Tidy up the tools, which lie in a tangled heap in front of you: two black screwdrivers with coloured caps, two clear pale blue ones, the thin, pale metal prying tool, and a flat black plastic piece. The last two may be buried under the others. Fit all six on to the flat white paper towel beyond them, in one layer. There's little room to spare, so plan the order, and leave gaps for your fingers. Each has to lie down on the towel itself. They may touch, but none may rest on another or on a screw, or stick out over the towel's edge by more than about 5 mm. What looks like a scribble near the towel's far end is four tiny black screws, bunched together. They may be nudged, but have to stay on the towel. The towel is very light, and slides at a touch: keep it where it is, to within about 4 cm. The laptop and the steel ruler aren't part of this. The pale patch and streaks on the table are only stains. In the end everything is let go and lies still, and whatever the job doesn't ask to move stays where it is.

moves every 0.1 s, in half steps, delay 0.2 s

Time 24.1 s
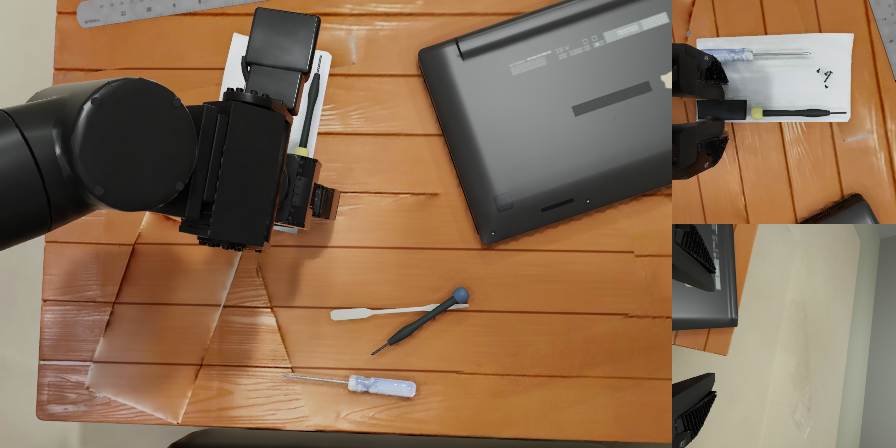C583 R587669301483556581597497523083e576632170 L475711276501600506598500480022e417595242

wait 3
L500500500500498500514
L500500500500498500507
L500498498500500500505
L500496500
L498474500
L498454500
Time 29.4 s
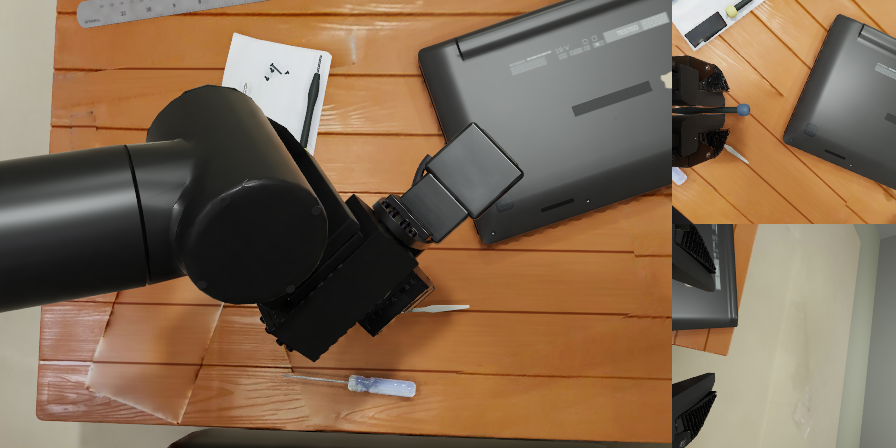C583 R587669301483556581597497523083e576632170 L497700264512599511569500427008e423595244

L419500602500454502493
L421500600498456500493
L419500602500456500493
L417504602500460502493e510502503
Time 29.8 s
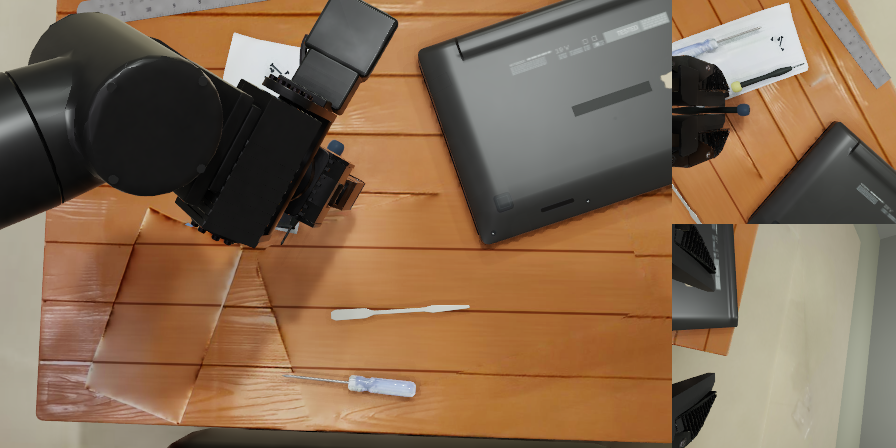C583 R587669301483556581597497523083e576632170 L482701283507599513588500452008e418593243

L419510600500464500493e529504508
L439514576500474500493
L452514557500484502493
L480506529
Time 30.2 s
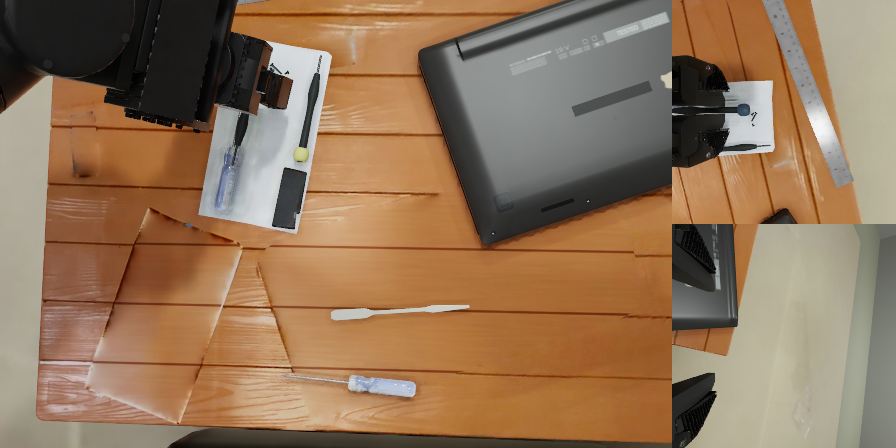C583 R587669301483556581597497523083e576632170 L466703302504599514597500476008e421593244

L491502513
hold
hold
hold
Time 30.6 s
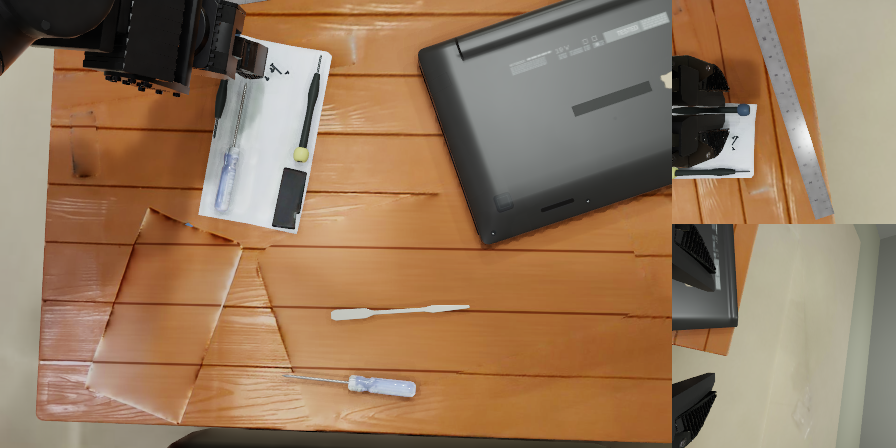C583 R587669301483556581597497523083e576632170 L462704308502599514598500481008e425593246

hold
L500516500500504498493
L500532500
L498536498
L500532496
L500518498
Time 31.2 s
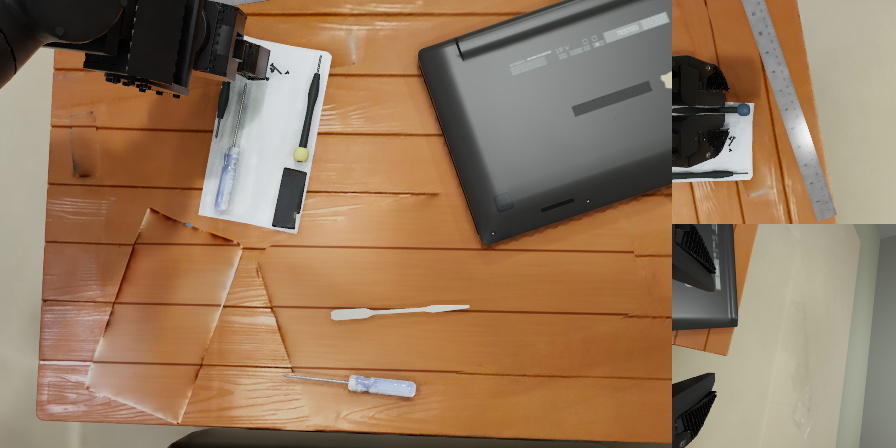C583 R587669301483556581597497523083e576632170 L462708308504599514598499479008e428594246

L498508498
L498502500
hold
L500502498500502502514
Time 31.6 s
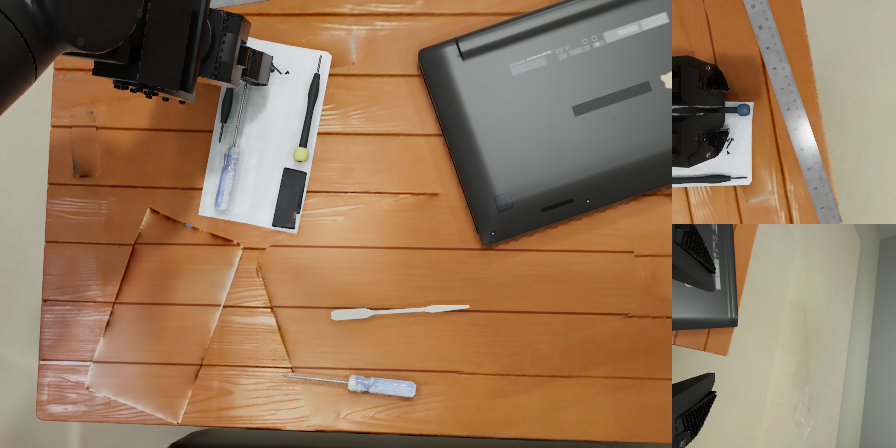C583 R587669301483556581597497523083e576632170 L462710308504599514598499479008e430595246

L500502498500502502507
L500500498500500500505
L500498500
L500474498
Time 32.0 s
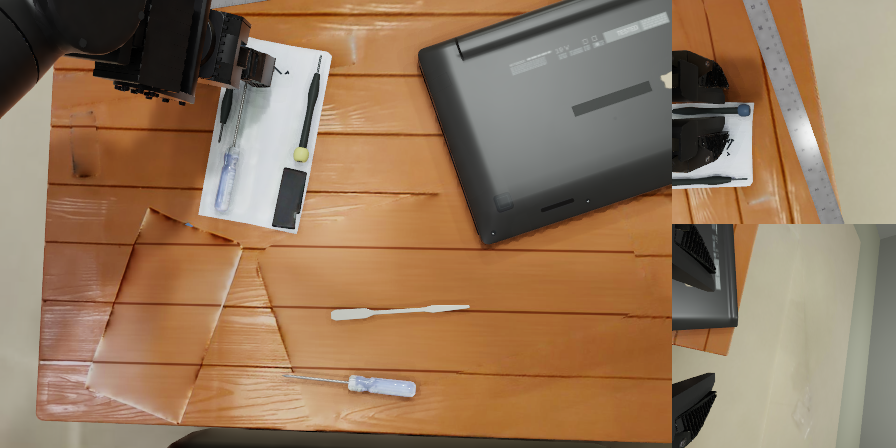C583 R587669301483556581597497523083e576632170 L462711308503599514598500479014e430595246

L500448498
L518434471498520500500
L536436441496538500500
L550458416496552500500
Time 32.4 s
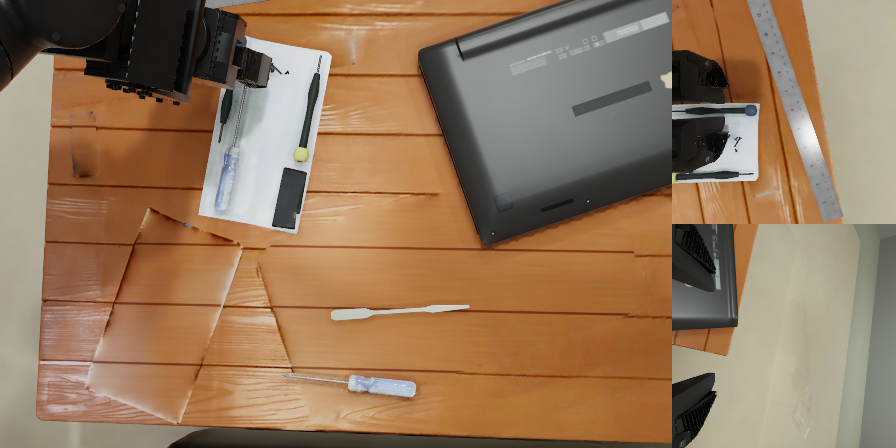C583 R587669301483556581597497523083e576632170 L462705306503599513597500477014e425593245

L546476415496556502500
L546488409494562502500
L546490413494562504500
L544490415496562506500
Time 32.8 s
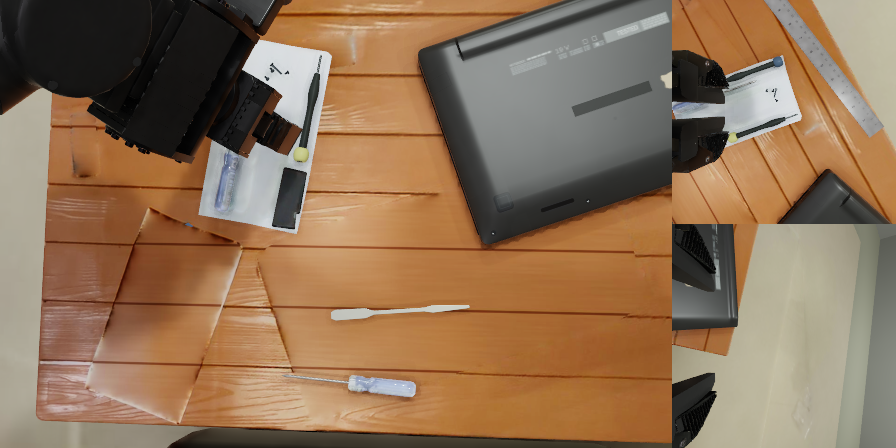C583 R587669301483556581597497523083e576632170 L471698289506599508583500444014e418588245

L548490414496564504500e521498509
L548492414496564506500e527500508
L548494412496562506500
L552498406496560506500
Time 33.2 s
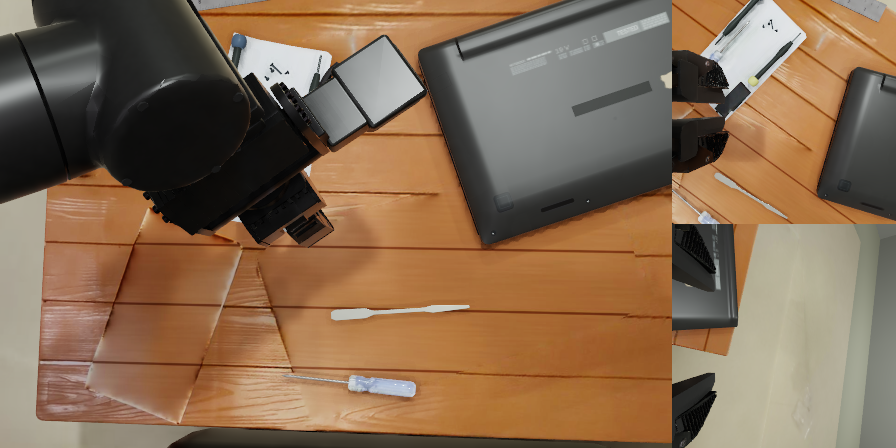C583 R587669301483556581597497523083e576632170 L480696272504600503551500414014e421586247

L548500408498556506500
L539502423500540504500
L528502442500528502500
L512502471500512502500
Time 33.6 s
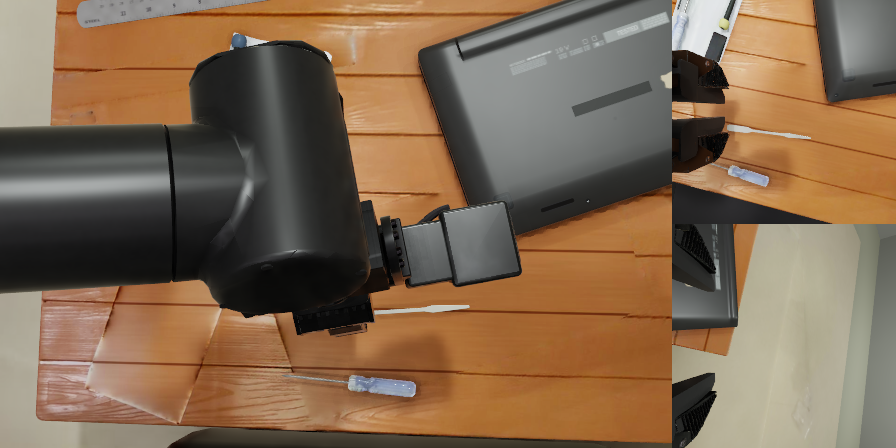C583 R587669301483556581597497523083e576632170 L490696255501600500514500401014e429587249

L505502488
hold
hold
hold
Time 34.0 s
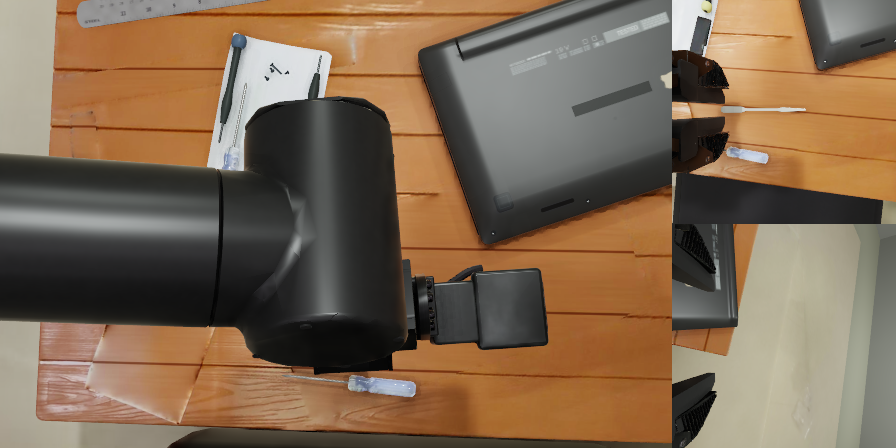C583 R587669301483556581597497523083e576632170 L492696249500600500506500400014e433588249

hold
L510522501500502500505
L522544500500502500505
L518566497
L510574495
L500558496
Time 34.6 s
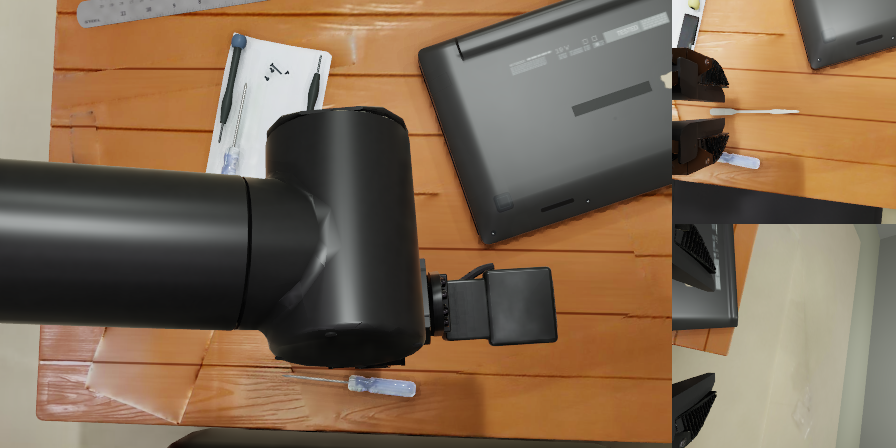C583 R587669301483556581597497523083e576632170 L495702250500600500505500400018e436590249

L498536494e505528486
L498514498e497518490
L500504496
hold
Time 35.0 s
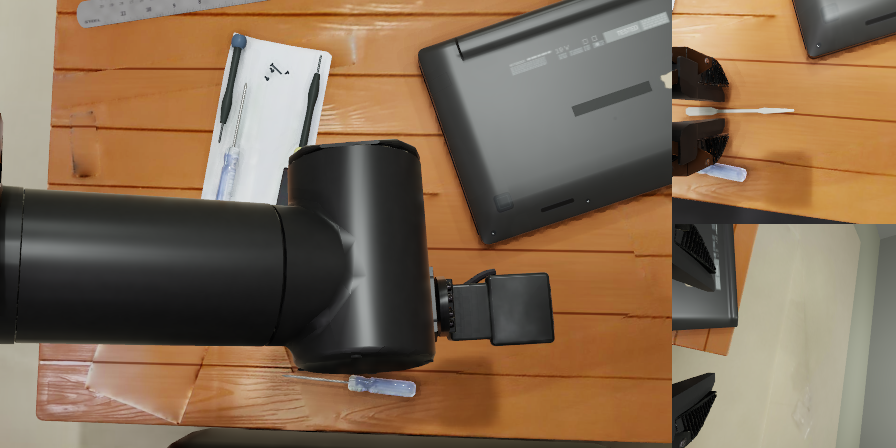C583 R587669301483556581597497523083e576632170 L496712249500600500505500400018e439595246

hold
hold
L498502502500500500482
L500502500500500500482
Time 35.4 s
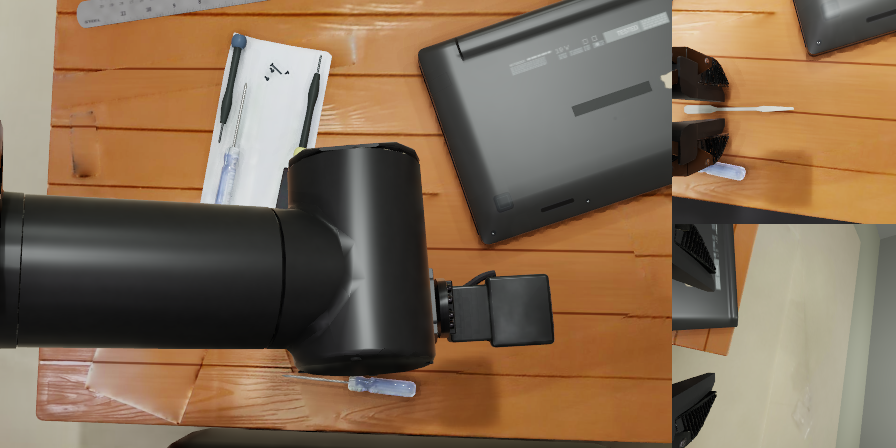C583 R587669301483556581597497523083e576632170 L496712249500600500505500400018e439596246

L500502500500498500487
L500502498500500500494
L500486498500500500494
L500470498500500500494e486498499
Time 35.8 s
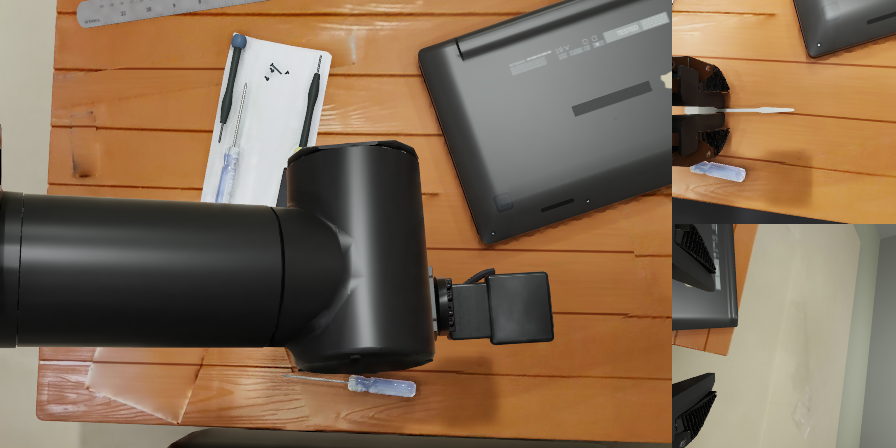C583 R587669301483556581597497523083e576632170 L496712250500600500505500400007e439596246

L493438515500488500494e470490502
L488420527500476498494
L471446550500450498494
L459482567502430498494
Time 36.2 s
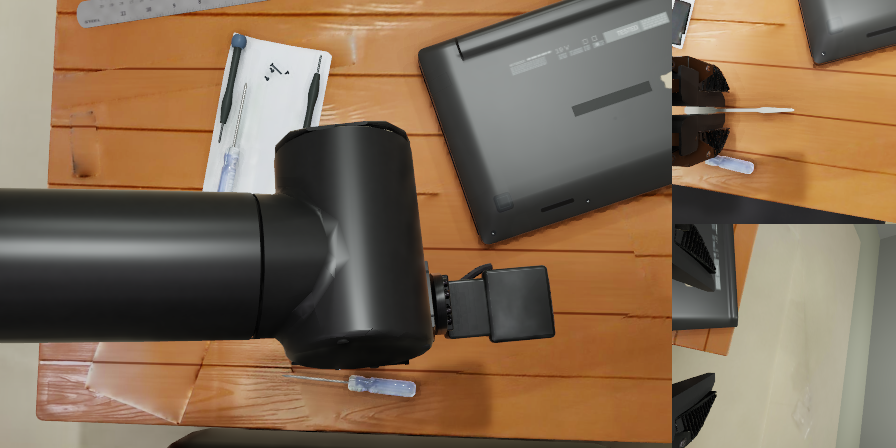C583 R587669301483556581597497523083e576632170 L494704250499600500510500401007e435596246

L448504566500418500494
L454504557498416498494e454514479
L458502559498416496494e457510481
L450504564500418498494
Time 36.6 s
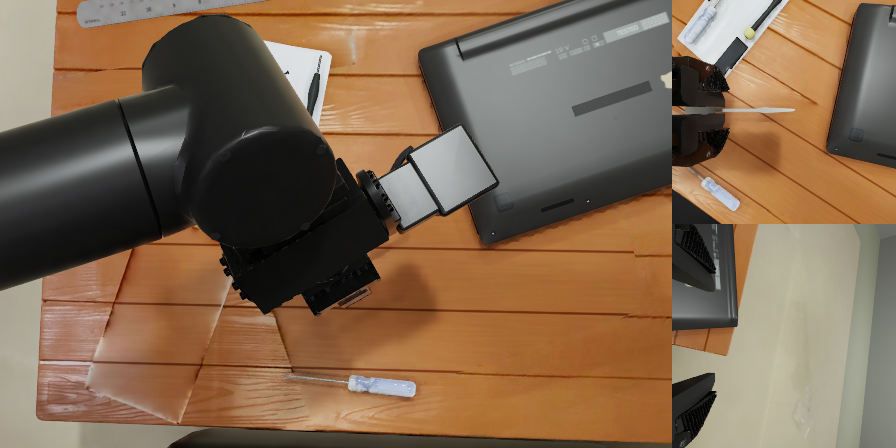C583 R587669301483556581597497523083e576632170 L486700262500600501556501417007e425598243

L450508562500420500494
L448510564500422500494
L458514553500446500494
L465520545500468500494
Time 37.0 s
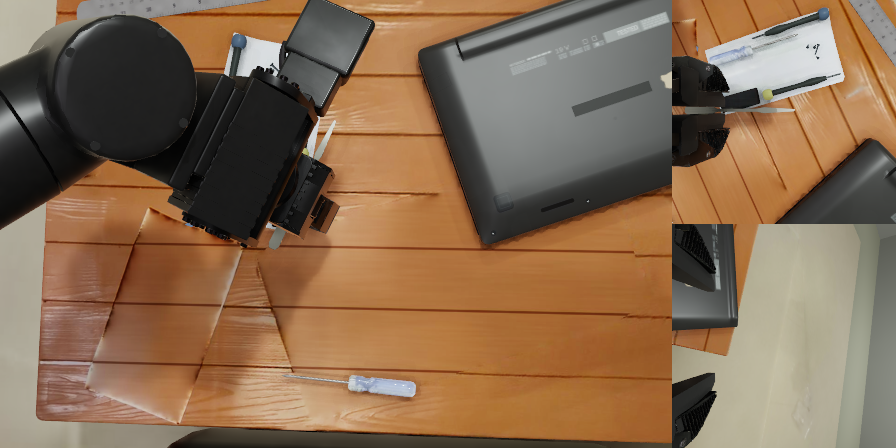C583 R587669301483556581597497523083e576632170 L476701275500600501592500461007e418600239

L486512523500488498494
L499502508
L504498500
hold
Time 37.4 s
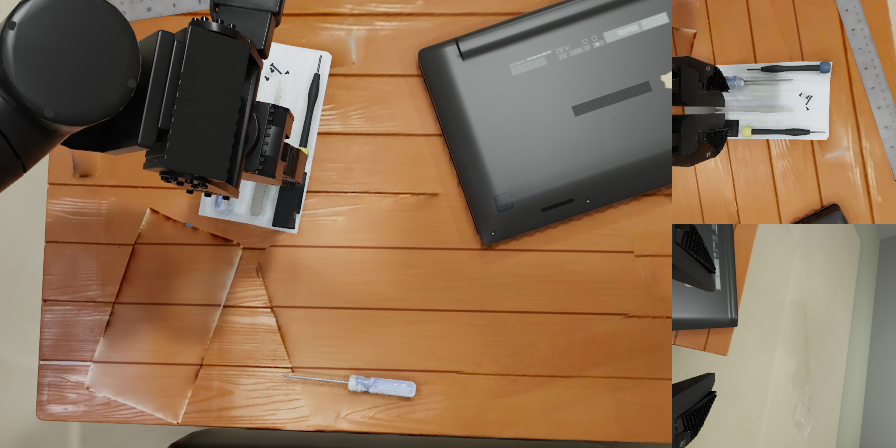C583 R587669301483556581597497523083e576632170 L470704282500600501598500481007e417601238

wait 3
L500516502
L500534504
L500538498
L502532496
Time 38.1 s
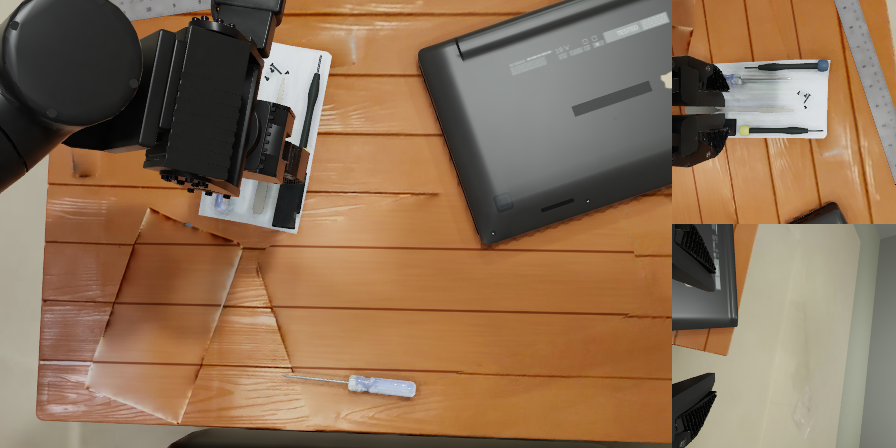C583 R587669301483556581597497523083e576632170 L471705283501600501598499480007e418601238

L502518498
L502506498
hold
hold
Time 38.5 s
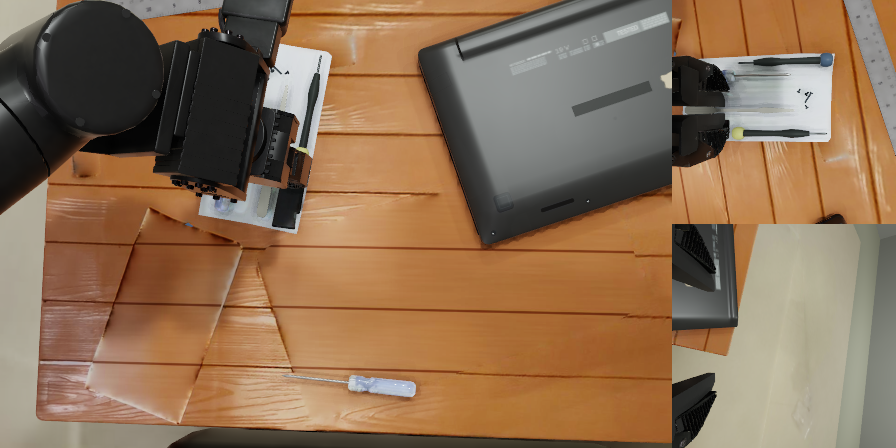C583 R587669301483556581597497523083e576632170 L471710283501600501598500480007e420603238

L500500500500498500514
L500500500500498500509
L500500498500500500507
L500498500
L500476500
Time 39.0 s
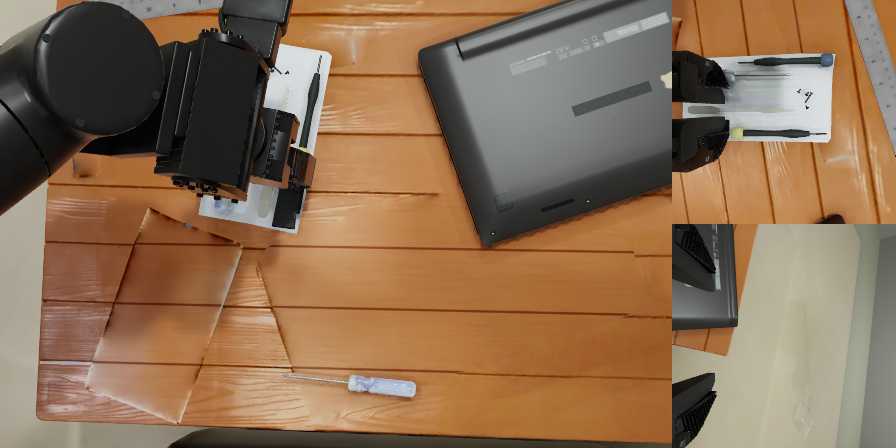C583 R587669301483556581597497523083e576632170 L471710283501600501598500481014e420603238

L500454500
L512440477500522500500
L525438452500542500500
L533456432500558500500
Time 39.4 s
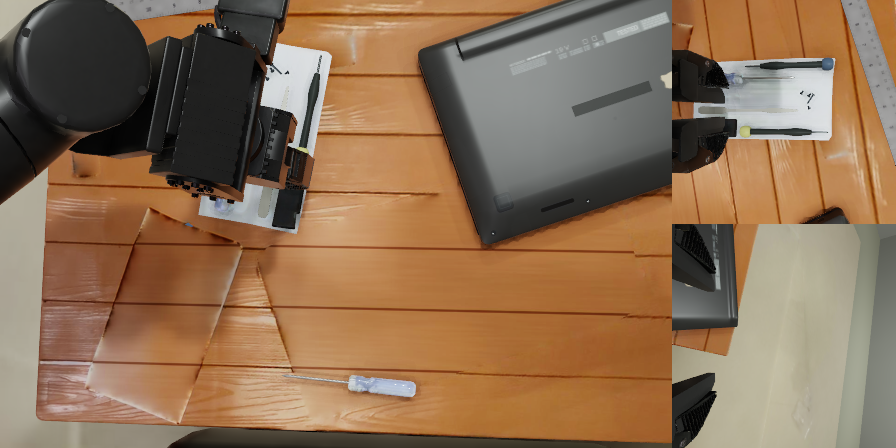C583 R587669301483556581597497523083e576632170 L471704281500600501598500478015e418602238

L533476426500566500500
L531488426500570500500
L533490428500570500500
L533490428500570500500
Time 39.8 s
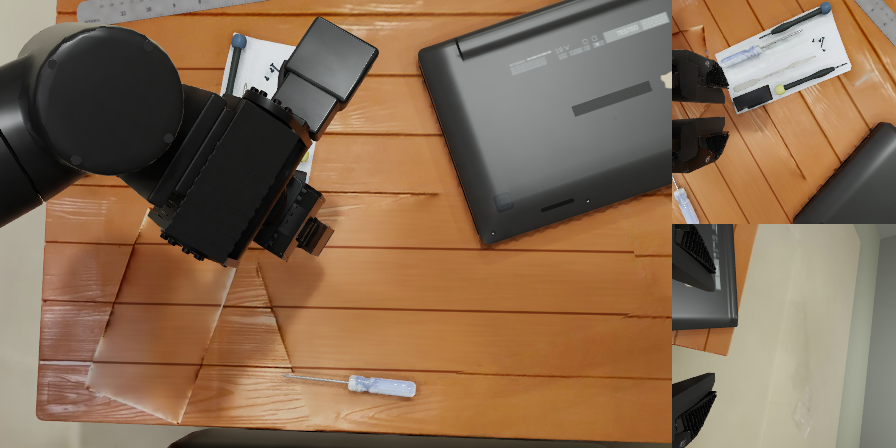C583 R587669301483556581597497523083e576632170 L477697266500600500577500436015e416599239

L533492428500572500500
L533492428500572500500
L533494426500570502500
L535498423500566502500e542474527
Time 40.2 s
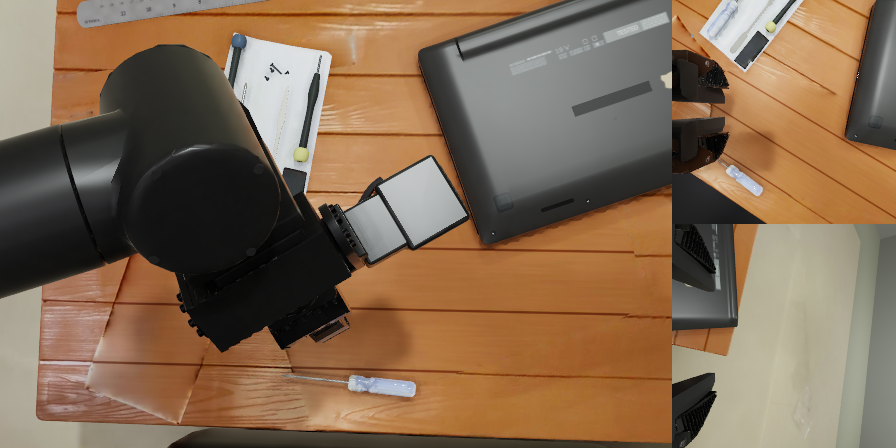C583 R587669301483556581597497523083e576632170 L484696251501600499537499407015e421597242

L535500421500564500500e548468531
L524502440502548500500
L517504453502532502500
L508502475500514502500e523488510
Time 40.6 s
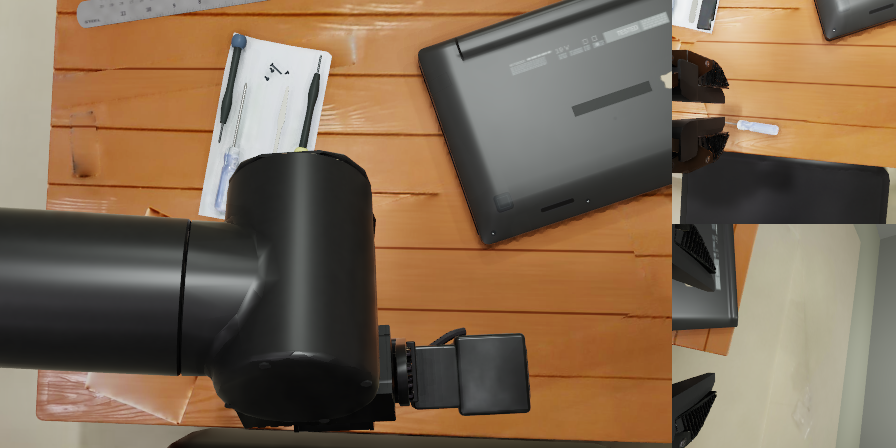C583 R587669301483556581597497523083e576632170 L490695238500600499500499400015e428594245

L503500490e511486509
L498498506
hold
hold
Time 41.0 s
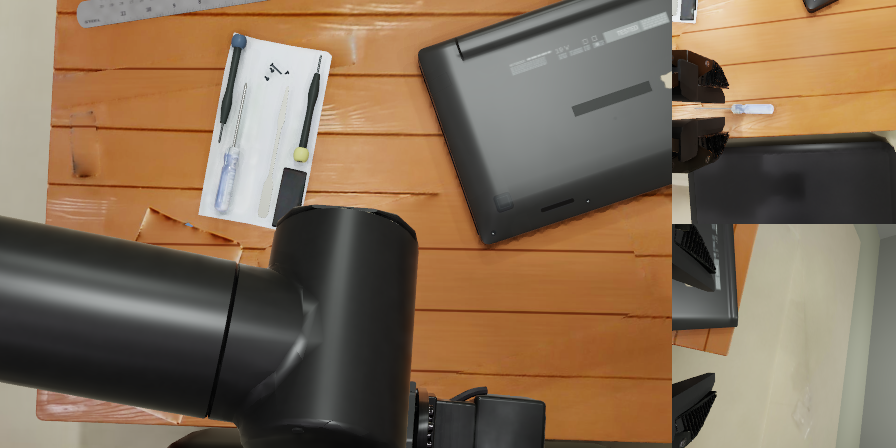C583 R587669301483556581597497523083e576632170 L492696233499600499490499400015e432593247

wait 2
L510522499502502498509
L520544499502502498509
L516566493500500500507
L510574493
L499556492
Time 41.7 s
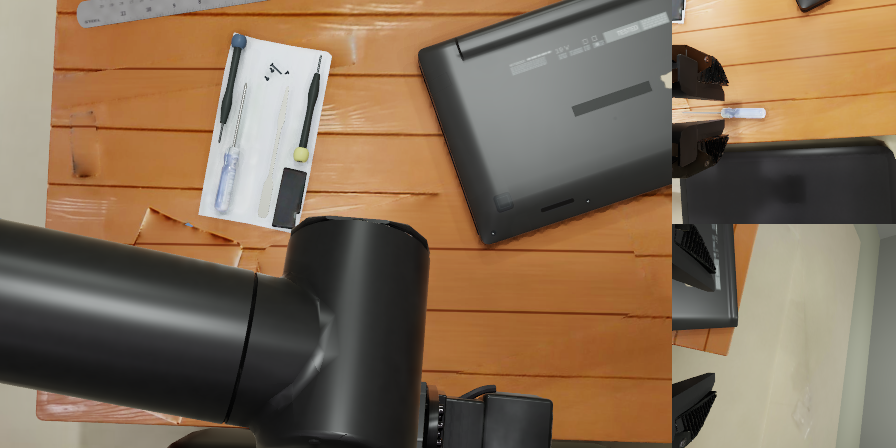C583 R587669301483556581597497523083e576632170 L494701234501600501489501401022e434595246

L497534492
L500514496
L500506496
hold
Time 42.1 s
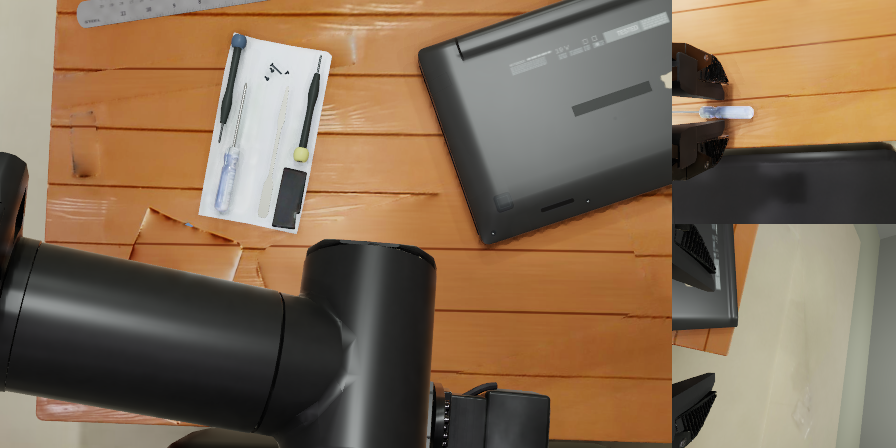C583 R587669301483556581597497523083e576632170 L495711233500600501490501401023e437599244

hold
hold
hold
hold
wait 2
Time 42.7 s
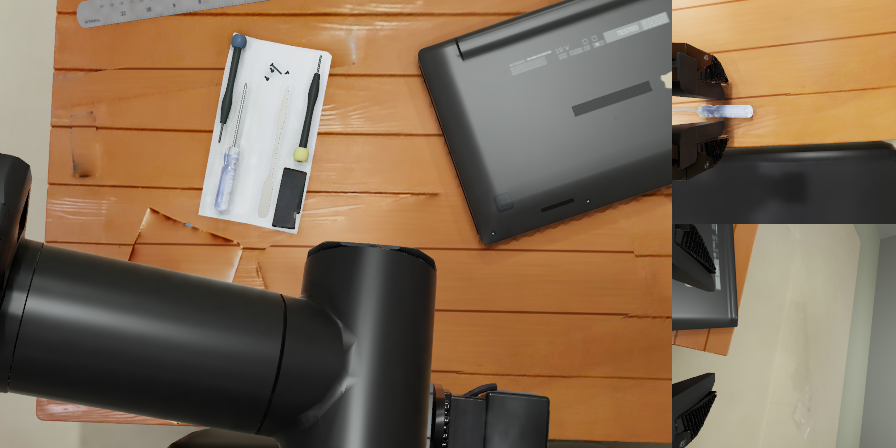C583 R587669301483556581597497523083e576632170 L495711233500600501490501401023e437599244

hold
L500500500498500500477
L500500500500500500477
L500500504500500500484
L500498502500500500488
L500484502500500500487
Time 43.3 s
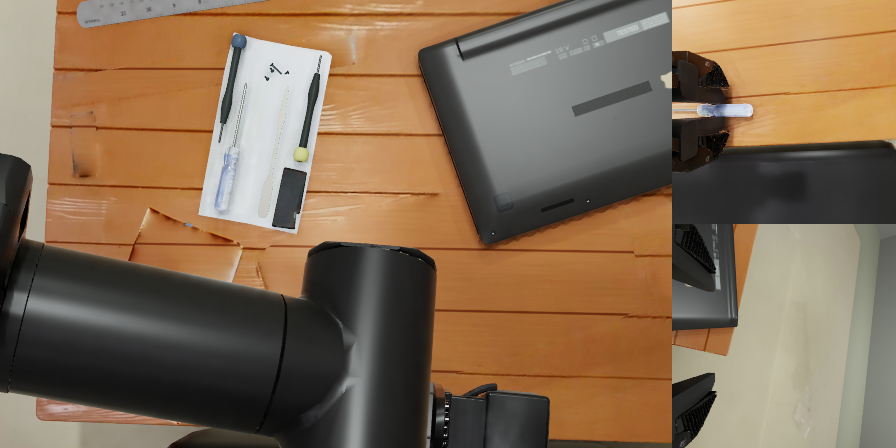C583 R587669301483556581597497523083e576632170 L495711233500600500490500401013e437599244

L500470500500500500487
L495442514500494500490
L490422527500486500490
L478448564500466500490
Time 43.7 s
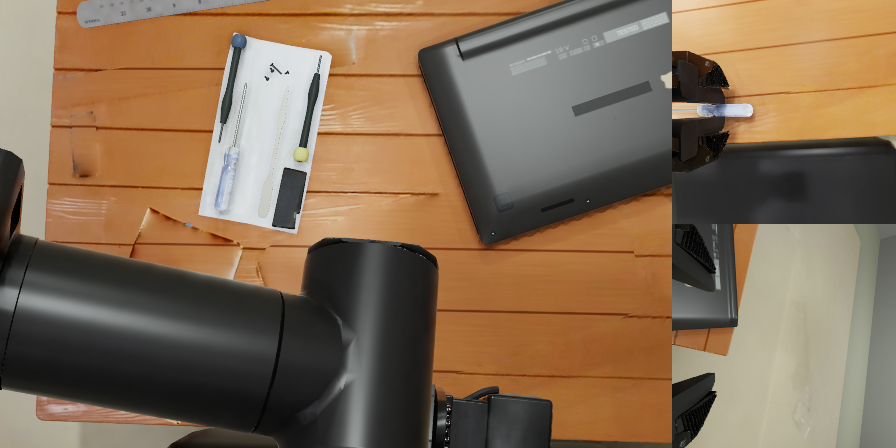C583 R587669301483556581597497523083e576632170 L494705233499600499491499400014e435597245

L468482586500448498490
L457500597502436500490
L462502589500434500490
L466502583498432500490
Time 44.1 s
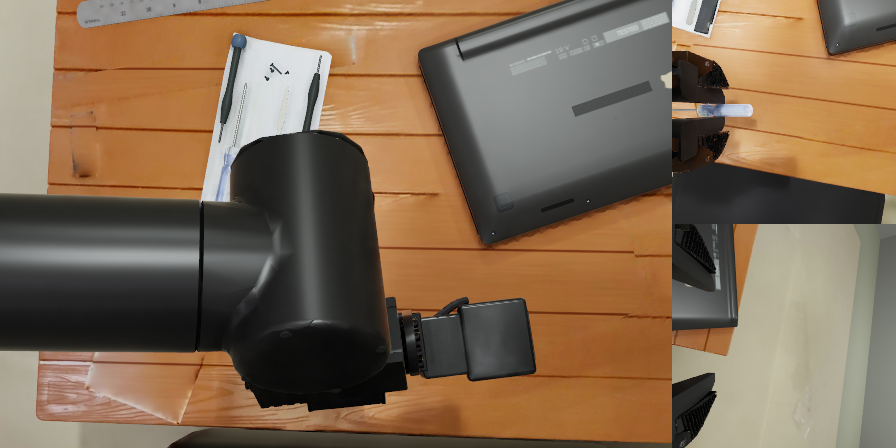C583 R587669301483556581597497523083e576632170 L489699245500600500517500401014e428594245

L464502583500430500490
L463502581500430500490
L463504581500430498490
L462504585500432498490
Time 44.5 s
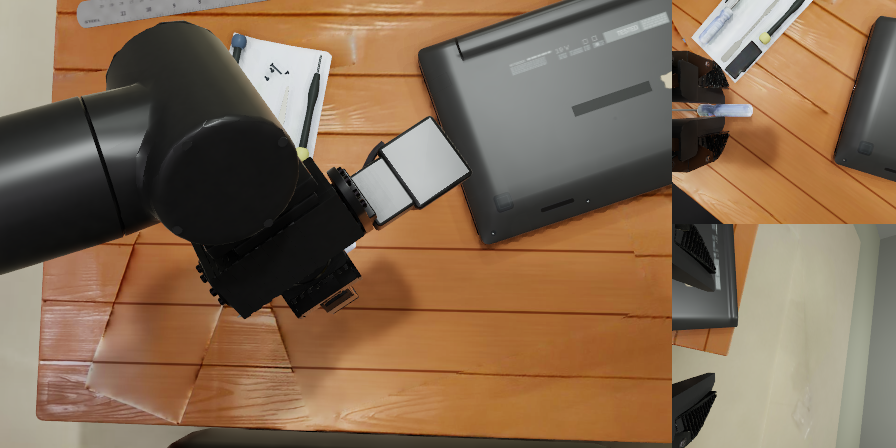C583 R587669301483556581597497523083e576632170 L482699262499600500560500420014e422595243

L460504585500434500490
L460508587500438500490
L460512589500442500490
L467514572500460500490
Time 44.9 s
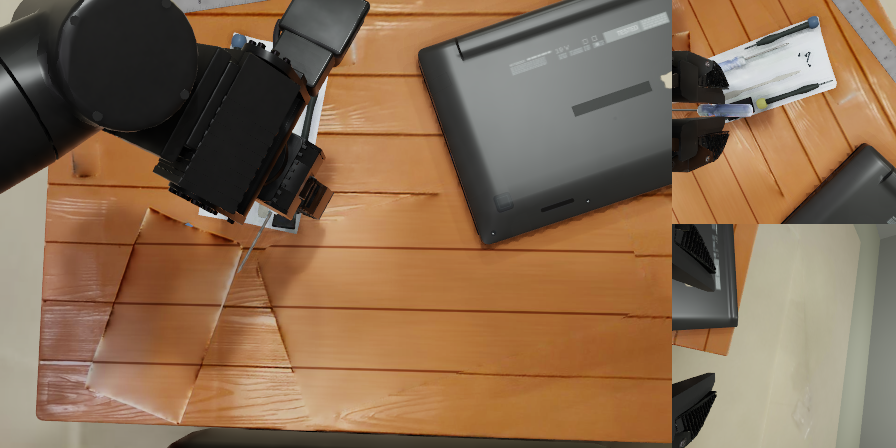C583 R587669301483556581597497523083e576632170 L474700279500600500590500456014e421596243

L478514556500478500490
L492508531500490498490
L497500512
hold
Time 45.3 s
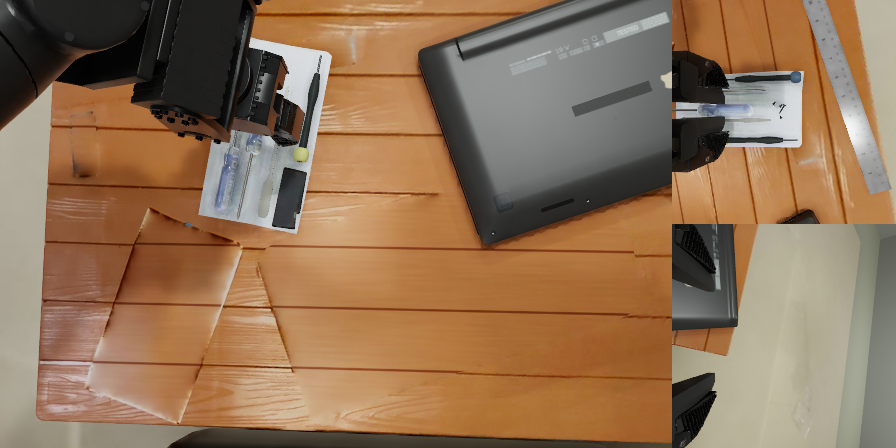C583 R587669301483556581597497523083e576632170 L469703292500600500598500480014e425596244

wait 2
L500518500
L500536500
L500540496
L500532496
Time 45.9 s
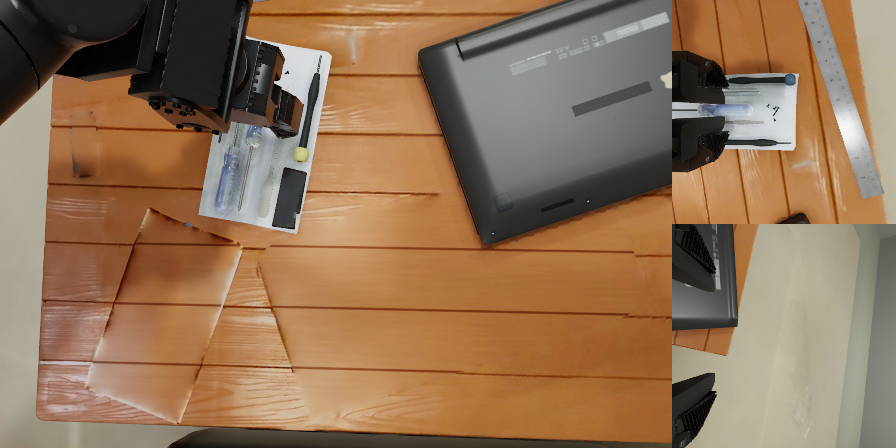C583 R587669301483556581597497523083e576632170 L469705293501600500598499481014e427596244

L500518498
L500506500
hold
hold
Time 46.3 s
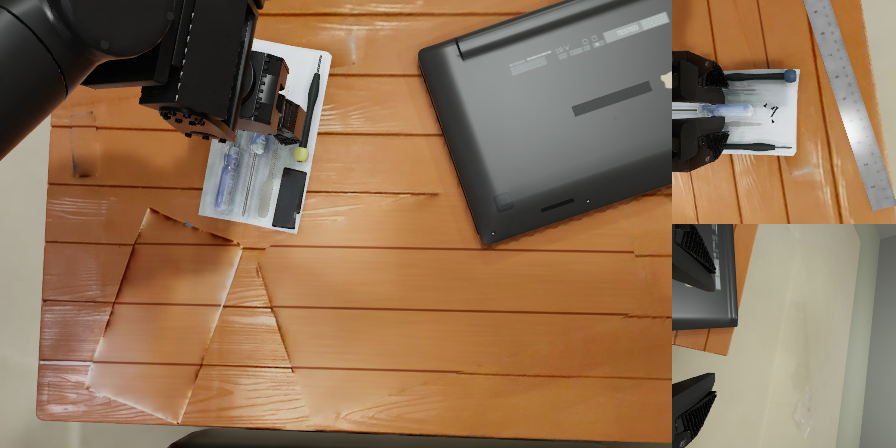C583 R587669301483556581597497523083e576632170 L468710293500600500598500481014e431598244

hold
L500502500500502500514
L500500500500502502507
L500498500500500502505
L500496500
L500474500
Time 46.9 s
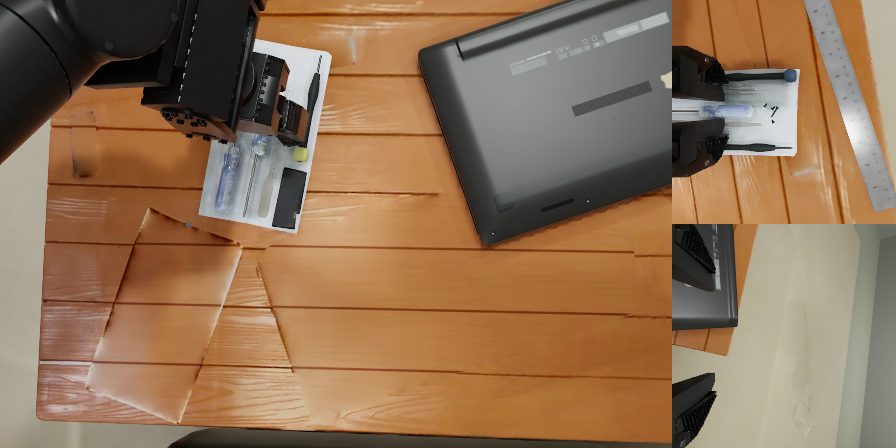C583 R587669301483556581597497523083e576632170 L468710293499600500598500480020e431597244

L498452502
L500440504
L502440504
L500464502
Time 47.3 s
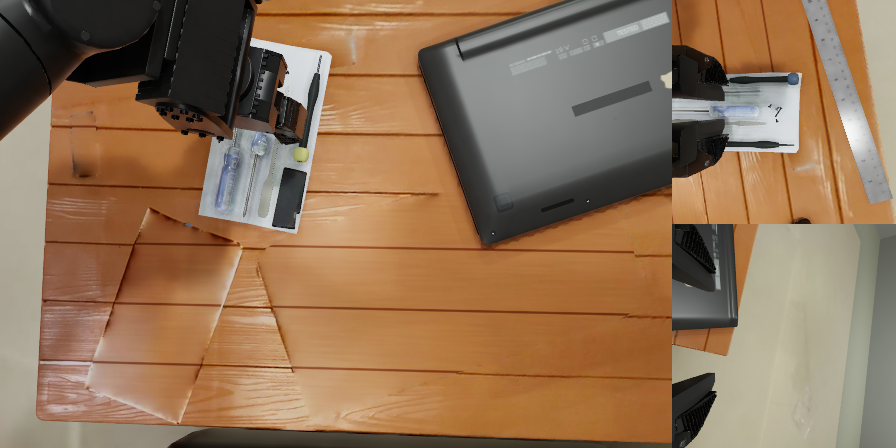C583 R587669301483556581597497523083e576632170 L468704293499600499598501481020e428596244

L500486504
hold
hold
hold
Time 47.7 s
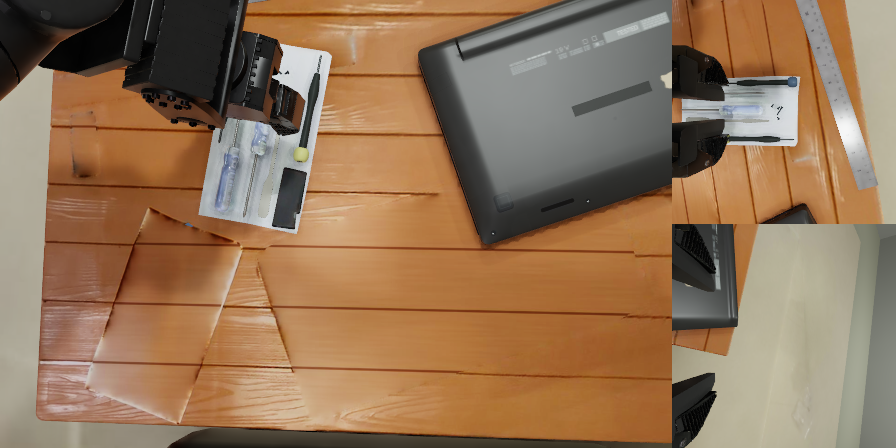C583 R587669301483556581597497523083e576632170 L469698293500600500598500481020e423594244

hold
L497494484502500500540
L494490468502500500540
L487482433504500498540
L486474411508500497524
L483472395508502495513
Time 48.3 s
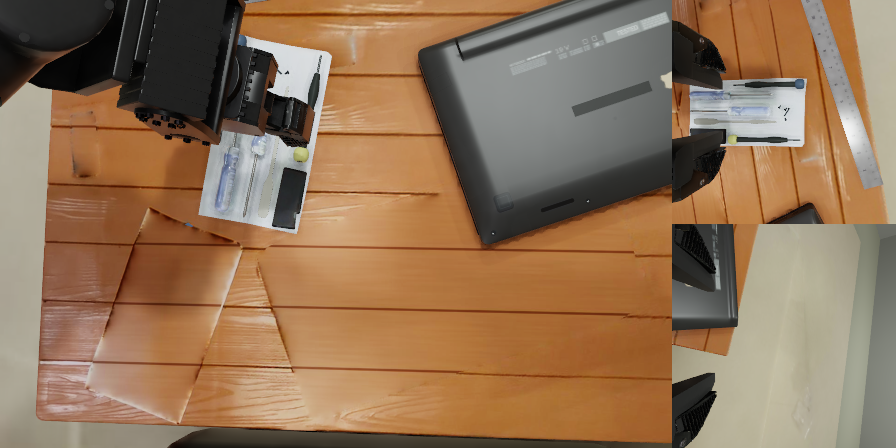C583 R587669301483556581597497523083e576632170 L468696289499600502598501481051e417595241

L485472395508502495506
L486478421
L492486442
L498492474
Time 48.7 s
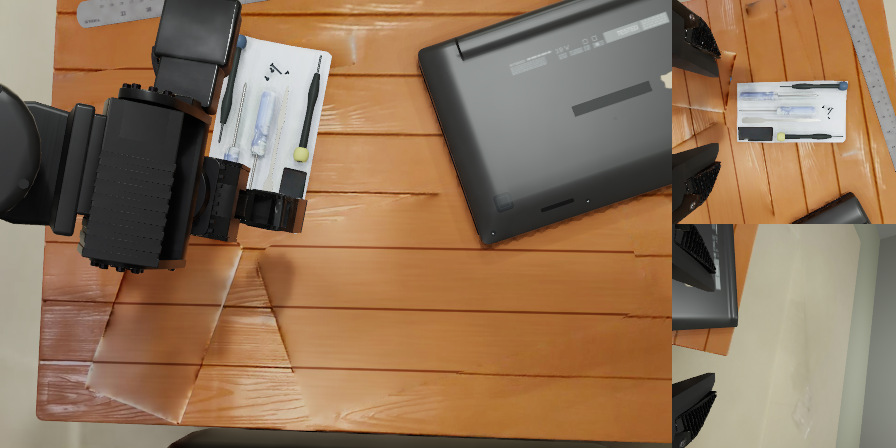C583 R587669301483556581597497523083e576632170 L464690271501600507598500480070e398596230

L499498490e493508486
Le497508492
hold
hold
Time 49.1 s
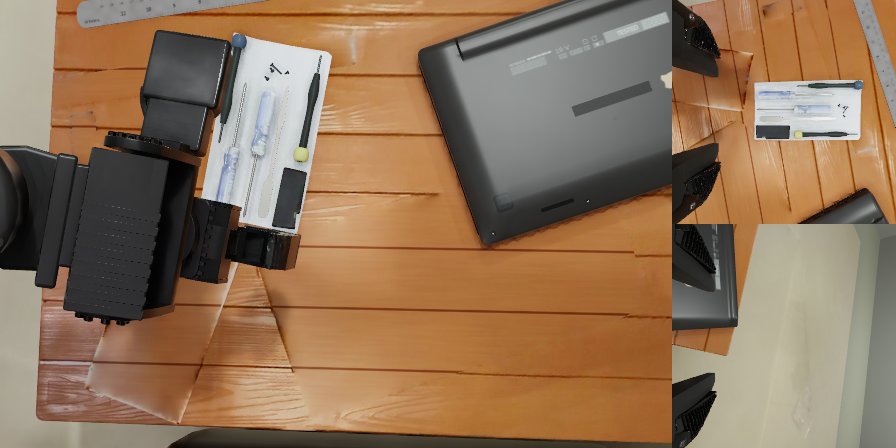C583 R587669301483556581597497523083e576632170 L463688266502600508598500480070e394596226

hold
hold
hold
hold
